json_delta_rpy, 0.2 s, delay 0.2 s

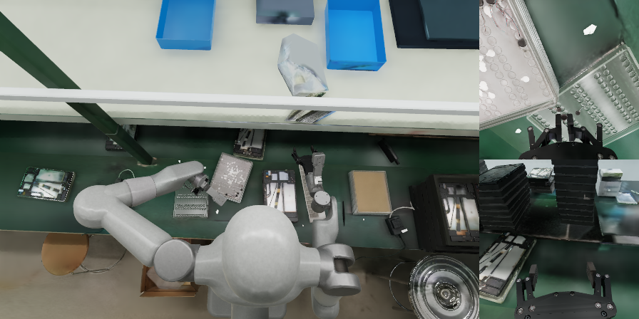R 459 -217 198, 95 15 -29, 16 -99 1, 71. L 299 239 63, 0 0 -100, -83 56 0, 8. Camera 61 46 1282, 30 2 -95, 4 -100 -1

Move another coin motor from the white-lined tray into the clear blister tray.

{"left": {"position": {"x": -0.7, "y": 4.1, "z": -9.1}, "rotation": {"roll": 0.1, "pitch": -0.3, "yaw": 0.9}, "grip": 0.02}}
